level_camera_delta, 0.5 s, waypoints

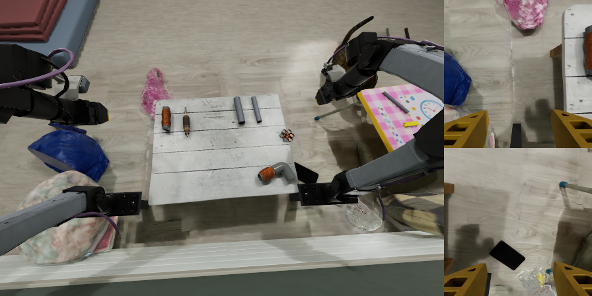R 432 512 399, 9 98 19, 96 -14 25, 52. L -384 434 260, -3 92 40, 100 1 6, 50. Camera 615, 2 94 34, 100 -2 0

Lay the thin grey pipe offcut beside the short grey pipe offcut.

R709488514519470494501 L500500500500500500501
